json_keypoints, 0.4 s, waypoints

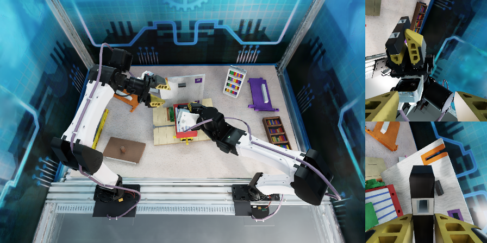R 296 -19 243, 79 52 -31, 50 -27 82, 16. L 287 72 350, -1 -90 -44, 40 -41 82, 51. Camera -152 -7 942, 48 2 -88, 0 -100 -2
{"right": {"points": [200.9, -81.3, 280.6, 287.0, -13.7, 228.3, 305.1, -23.6, 257.8]}, "left": {"points": [288.1, 180.1, 402.8, 300.8, 57.9, 378.8, 272.2, 87.1, 320.7]}}

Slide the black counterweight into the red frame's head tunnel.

{"right": {"points": [194.6, -85.7, 313.9, 289.4, -15.1, 291.5, 297.4, -23.4, 307.9]}, "left": {"points": [288.1, 179.9, 402.0, 300.7, 57.8, 377.9, 271.9, 87.0, 319.8]}}
